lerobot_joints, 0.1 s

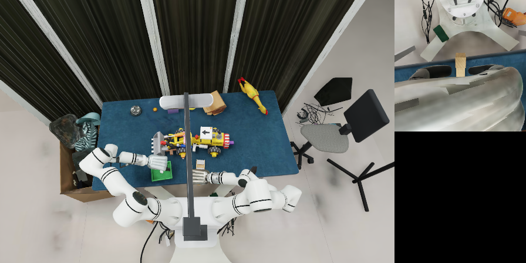R joints 3 -105 43 -120 63 30 118, 191 -19 66, -1 0 -100, 12 99 -1, 26, tips -6 91 122, -20 114 148, -18 82 83, -33 77 73, -53 77 67. L joints -54 -77 13 -62 146 69 -6, 284 190 58, 0 -2 -100, -12 -99 2, 47, tips -3 85 144, 13 126 161, 19 77 104, 39 77 99, 54 76 80. Camera -154 7 1356, 45 -3 -89, -6 -100 0
{"right_j1.pos": 2.7, "right_j2.pos": -105.3, "right_j3.pos": 42.7, "right_j4.pos": -119.8, "right_j5.pos": 63.5, "right_j6.pos": 29.9, "right_j7.pos": 117.8, "right_grip.pos": 26, "right_thumb_x.pos": -6.0, "right_thumb_y.pos": 90.5, "right_thumb_z.pos": 122.1, "right_index_x.pos": -19.7, "right_index_y.pos": 113.9, "right_index_z.pos": 147.7, "right_middle_x.pos": -18.0, "right_middle_y.pos": 82.2, "right_middle_z.pos": 82.6, "right_ring_x.pos": -32.6, "right_ring_y.pos": 77.3, "right_ring_z.pos": 73.1, "right_little_x.pos": -52.5, "right_little_y.pos": 77.2, "right_little_z.pos": 67.4, "left_j1.pos": -54.3, "left_j2.pos": -76.8, "left_j3.pos": 13.3, "left_j4.pos": -62.2, "left_j5.pos": 145.6, "left_j6.pos": 69.4, "left_j7.pos": -6.5, "left_grip.pos": 46, "left_thumb_x.pos": -3.3, "left_thumb_y.pos": 84.9, "left_thumb_z.pos": 144.2, "left_index_x.pos": 13.1, "left_index_y.pos": 126.4, "left_index_z.pos": 161.4, "left_middle_x.pos": 19.5, "left_middle_y.pos": 76.8, "left_middle_z.pos": 104.5, "left_ring_x.pos": 39.0, "left_ring_y.pos": 77.0, "left_ring_z.pos": 98.8, "left_little_x.pos": 54.2, "left_little_y.pos": 75.6, "left_little_z.pos": 80.5}

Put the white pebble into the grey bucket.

{"right_j1.pos": 2.7, "right_j2.pos": -105.3, "right_j3.pos": 42.7, "right_j4.pos": -119.8, "right_j5.pos": 63.5, "right_j6.pos": 29.9, "right_j7.pos": 117.8, "right_grip.pos": 32, "right_thumb_x.pos": -5.8, "right_thumb_y.pos": 91.0, "right_thumb_z.pos": 121.2, "right_index_x.pos": -19.7, "right_index_y.pos": 113.1, "right_index_z.pos": 147.4, "right_middle_x.pos": -18.0, "right_middle_y.pos": 82.2, "right_middle_z.pos": 82.6, "right_ring_x.pos": -32.6, "right_ring_y.pos": 77.3, "right_ring_z.pos": 73.1, "right_little_x.pos": -52.5, "right_little_y.pos": 77.2, "right_little_z.pos": 67.4, "left_j1.pos": -53.6, "left_j2.pos": -78.7, "left_j3.pos": 13.8, "left_j4.pos": -60.8, "left_j5.pos": 145.7, "left_j6.pos": 68.4, "left_j7.pos": -5.8, "left_grip.pos": 43, "left_thumb_x.pos": -3.3, "left_thumb_y.pos": 84.2, "left_thumb_z.pos": 144.8, "left_index_x.pos": 13.1, "left_index_y.pos": 126.5, "left_index_z.pos": 161.4, "left_middle_x.pos": 19.5, "left_middle_y.pos": 76.8, "left_middle_z.pos": 104.5, "left_ring_x.pos": 39.0, "left_ring_y.pos": 76.9, "left_ring_z.pos": 98.6, "left_little_x.pos": 54.2, "left_little_y.pos": 75.6, "left_little_z.pos": 80.4}
